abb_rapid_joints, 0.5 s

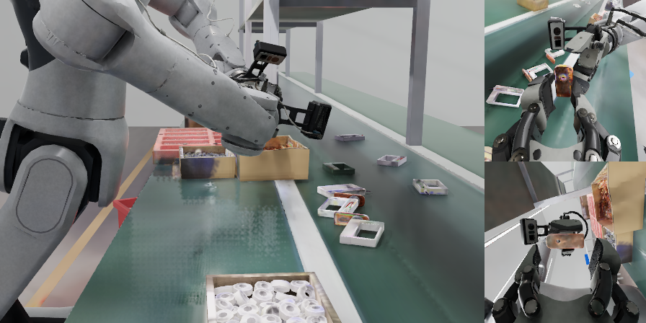R joints -48 -32 17 -93 68 -18 42, 368 -73 181, 23 97 -1, -24 4 -97, 76. L joints 22 -46 15 -103 23 -4 19, 365 -39 182, 34 -93 -18, -91 -37 20, 21. Camera 282 -1275 309, 2 98 -19, 100 -2 0
T_ROB_R: MoveAbsJ [-47.5,-32.0,17.5,-92.7,68.3,-18.2,42.5], vmax, fine, tool0;
T_ROB_R: g_MoveTo 75.8;
T_ROB_L: MoveAbsJ [22.3,-45.7,15.0,-103.2,23.1,-3.6,19.4], vmax, fine, tool0;
T_ROB_L: g_MoveTo 21.3;

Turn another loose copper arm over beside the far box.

T_ROB_R: MoveAbsJ [-47.5,-34.1,17.3,-93.0,67.9,-17.8,40.3], vmax, fine, tool0;
T_ROB_R: g_MoveTo 72.4;
T_ROB_L: g_MoveTo 0.0;
